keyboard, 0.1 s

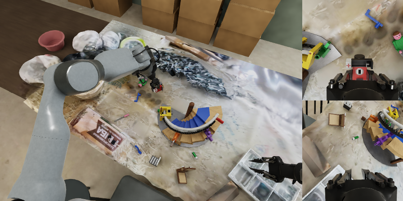R 419 780 168, -43 84 34, 5 -35 93, 28. L 35 831 617, 28 95 13, -43 0 90, 34. Camera 949, 0 85 53, 100 0 0

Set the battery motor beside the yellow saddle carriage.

L> r10 s23 e4 x34
